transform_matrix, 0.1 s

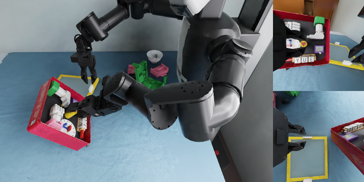R 581 -65 76, 3 18 -98, 99 -15 0, 27. L 597 216 138, 83 -20 -53, -55 -10 -83, 28. Camera 315 703 724, -1 -73 -68, -100 1 0
right matrix: 0.147 0.989 0.029 0.581 0.972 -0.149 0.182 -0.065 0.185 0.001 -0.983 0.076; gripper: 0.027
left matrix: -0.112 -0.550 0.827 0.597 -0.976 -0.096 -0.195 0.216 0.187 -0.829 -0.527 0.138; gripper: 0.028

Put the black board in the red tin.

right matrix: 0.147 0.989 0.028 0.581 0.972 -0.149 0.182 -0.066 0.185 0.001 -0.983 0.076; gripper: 0.028
left matrix: -0.109 -0.552 0.826 0.601 -0.976 -0.096 -0.193 0.217 0.186 -0.828 -0.529 0.133; gripper: 0.000
